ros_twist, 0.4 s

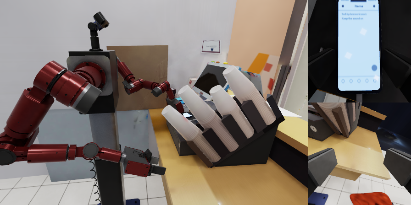R 286 -423 148, 92 2 -38, 14 -95 27, 78. L 528 91 125, 41 11 -91, 28 -96 1, 72. Camera 201 -916 610, 13 93 -34, 99 -13 0

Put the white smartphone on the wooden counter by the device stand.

right_twist: {linear: {x: 0.000, y: 0.000, z: 0.000}, angular: {x: 0.00, y: 0.00, z: 0.00}}
right_gripper: {position: 0.077}
left_twist: {linear: {x: -0.133, y: 0.019, z: 0.050}, angular: {x: 0.00, y: 0.00, z: -0.01}}
left_gripper: {position: 0.031}
